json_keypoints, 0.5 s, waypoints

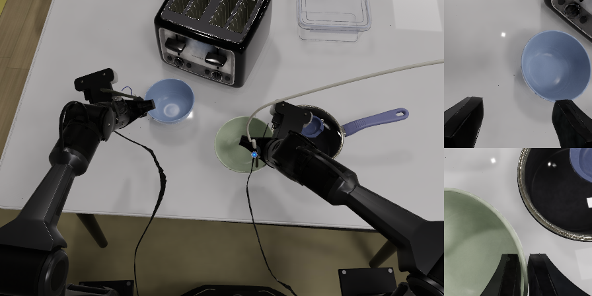R 308 -61 158, 41 5 -91, -27 -95 -17, 4. L 397 261 171, 56 -3 -83, 21 -96 18, 53. Camera -13 32 903, 40 2 -91, 2 -100 -1
{"right": {"points": [258.6, -66.6, 266.7, 311.2, -49.0, 159.6, 304.6, -72.1, 155.4]}, "left": {"points": [329.8, 264.0, 270.2, 404.9, 225.6, 177.3, 389.3, 295.8, 164.5]}}

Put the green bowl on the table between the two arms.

{"right": {"points": [233.5, -56.7, 196.0, 286.5, -46.0, 88.4, 281.2, -65.1, 85.7]}, "left": {"points": [359.4, 256.0, 261.9, 426.1, 222.1, 162.3, 408.4, 285.7, 151.3]}}
